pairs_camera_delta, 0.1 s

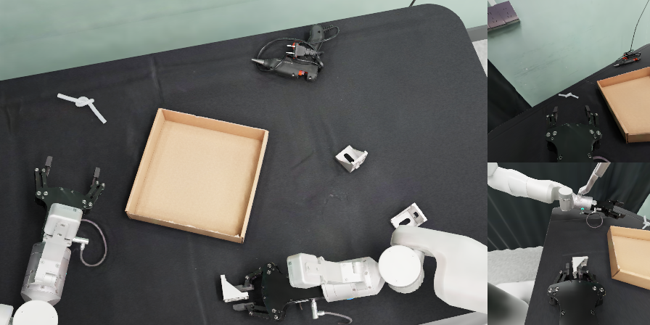R -2 216 941, -94 22 27, -11 -92 37, 21. L -281 15 965, 7 -87 49, 93 24 27, 70. Camera 976, 0 -38 -92

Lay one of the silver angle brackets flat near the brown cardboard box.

R: position x=+0 y=+2 z=+0 rotation rx=-0.1 ry=-0.2 rz=+0.0 grip=+1
